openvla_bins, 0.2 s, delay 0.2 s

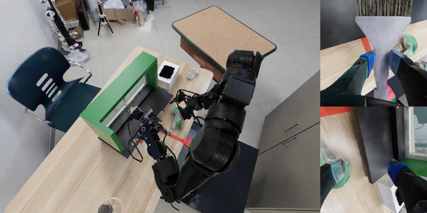R 68 8 880, -72 17 67, -50 -80 -34, 57. L -40 70 835, 3 -9 100, 66 -74 -8, 20. Camera 902, 0 -50 -87

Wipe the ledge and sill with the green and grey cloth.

135 130 132 102 157 160 198 121 164 112 121 110 122 13
